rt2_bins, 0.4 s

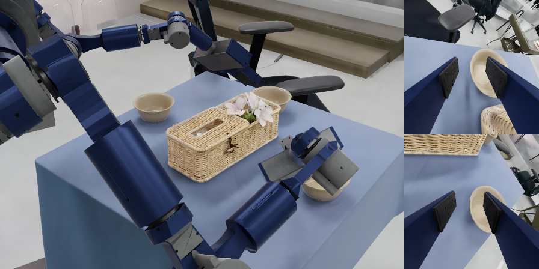R 552 -255 89, 47 56 -68, 88 -25 40, 43. L 728 169 83, 73 -13 -67, 20 -90 39, 42. Camera -56 -904 715, 42 74 -53, 87 -50 0

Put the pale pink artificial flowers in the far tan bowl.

0 128 128 128 128 128 128 130 92 93 174 147 116 84 65
